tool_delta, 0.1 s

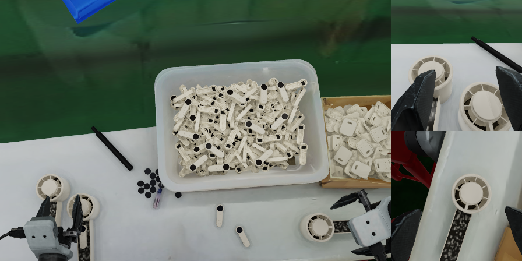R 284 756 9, -52 83 -21, -36 1 93, 80. L -263 776 63, -3 32 95, 100 -4 4, 54. Camera 867, 0 97 26, 100 0 0

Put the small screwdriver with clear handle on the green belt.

R500500500500500500501 L497569524481492500501
